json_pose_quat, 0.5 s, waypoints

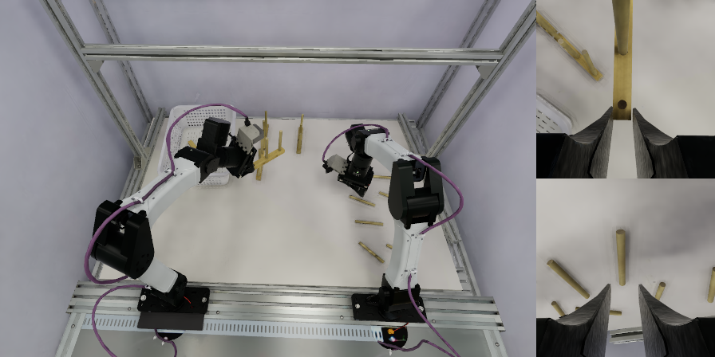R 370 -273 55, -2 -1 -100, 93 -37 -2, 26. L 362 102 193, 51 -61 -61, -76 -65 1, 17. Camera -181 15 928, 56 3 -83, 4 -100 -1
{"right": {"position": [0.370, -0.273, 0.055], "rotation": [0.002, -0.829, -0.559, 0.010], "gripper": 0.026}, "left": {"position": [0.362, 0.102, 0.193], "rotation": [0.190, 0.815, -0.376, 0.399], "gripper": 0.017}}

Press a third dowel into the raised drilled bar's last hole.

{"right": {"position": [0.368, -0.271, 0.022], "rotation": [0.002, -0.828, -0.560, 0.008]}, "left": {"rotation": [0.190, 0.814, -0.376, 0.400], "gripper": 0.000}}
